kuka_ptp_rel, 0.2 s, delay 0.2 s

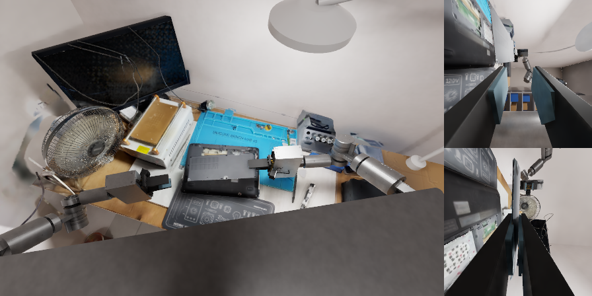R joints 117 -77 55 48 122 -65 -22, 365 -155 131, 14 99 -10, 2 10 99, 3. L joints -97 -70 144 -55 35 -63 -128, 340 131 154, 6 -100 1, -1 0 100, 27. Torso joints 59. Base. Head -9 60. Camera 76 -10 781, 49 -7 -87, -15 -99 0

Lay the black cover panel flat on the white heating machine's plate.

R: PTP_REL {A1 -0.33, A2 -0.06, A3 0.12, A4 0.01, A5 0.21, A6 -0.24, A7 -0.16}
R: GRIP(0.2)
L: GRIP(27.3)
